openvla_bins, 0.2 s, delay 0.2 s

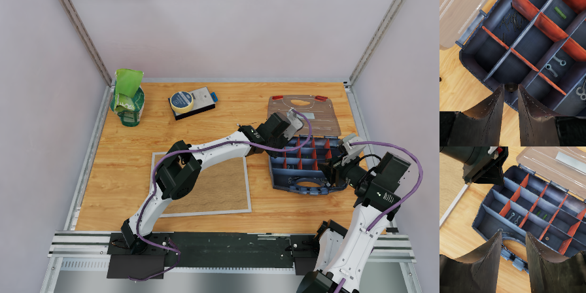R 323 53 819, -45 -49 75, 87 -45 23, 30. L 218 5 995, 59 -1 81, 57 71 -41, 14. Camera 969, -2 -49 -87

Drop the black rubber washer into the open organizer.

128 128 128 128 128 128 86 128 132 129 128 130 136 27
